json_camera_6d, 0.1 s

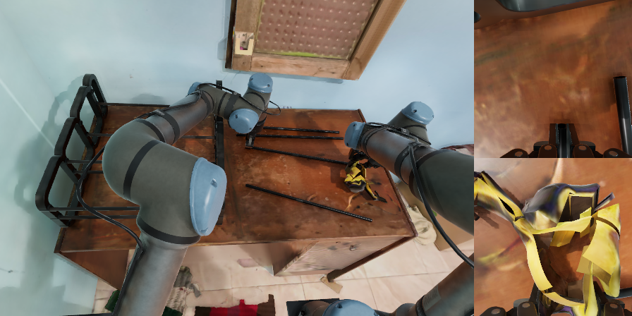R 453 30 1009, -21 52 83, -95 -32 -5, 46. L 45 -51 1058, -10 56 82, 13 -81 57, 10. Camera 856, 10 -56 -82
{"right": {"position": [0.453, 0.030, 1.009], "rotation": [-0.238, 0.792, -0.563, -0.947, -0.317, -0.046], "gripper": 0.046}, "left": {"position": [0.045, -0.051, 1.058], "rotation": [-0.985, -0.170, -0.009, 0.134, -0.809, 0.573], "gripper": 0.010}}

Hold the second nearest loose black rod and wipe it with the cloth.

{"right": {"position": [0.453, 0.030, 1.009], "rotation": [-0.238, 0.792, -0.563, -0.947, -0.317, -0.046], "gripper": 0.007}, "left": {"position": [0.042, -0.052, 1.055], "rotation": [-0.970, -0.238, 0.038, 0.217, -0.795, 0.566], "gripper": 0.000}}
